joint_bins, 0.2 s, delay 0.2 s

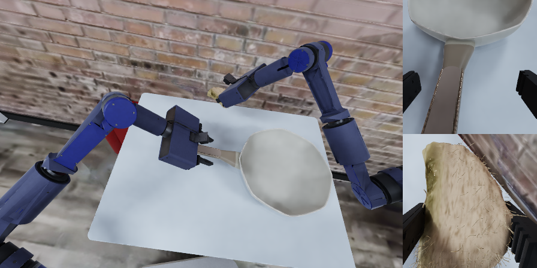R joints -10 74 67 -87 39 85 -15, 770 -192 175, 43 36 -83, 65 -76 1, 49. L joints 1 106 -46 -66 -62 76 48, 572 -109 158, -13 -76 -64, -98 18 -1, 69. Base. Head -9 59. Camera 328 -12 660, 51 -14 -85, -13 -99 8

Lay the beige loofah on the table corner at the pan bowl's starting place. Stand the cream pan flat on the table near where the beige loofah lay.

129 133 126 133 124 125 129 21 134 124 128 113 134 129 117 218 128 128 128 128 128
